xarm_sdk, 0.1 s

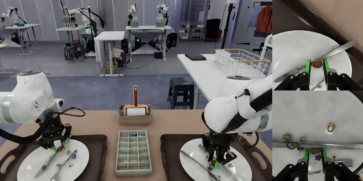R 387 -291 29, -1 1 -100, -90 -43 0, 32. L 452 329 38, 6 -2 -100, 65 -76 6, 32. Camera -99 -4 572, 90 1 -44, 1 -100 -1
right.set_servo_cartesian([387.1, -291.0, 29.4, 179.9, 0.5, -64.3])
right.set_gripper_position(303)
left.set_servo_cartesian([452.4, 329.2, 38.1, 176.7, -1.9, 40.4])
left.set_gripper_position(307)

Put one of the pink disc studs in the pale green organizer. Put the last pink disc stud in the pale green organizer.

right.set_servo_cartesian([387.0, -292.1, 25.3, 180.0, 0.1, -64.3])
right.set_gripper_position(304)
left.set_servo_cartesian([452.5, 329.2, 34.0, 176.5, -2.0, 40.2])
left.set_gripper_position(302)
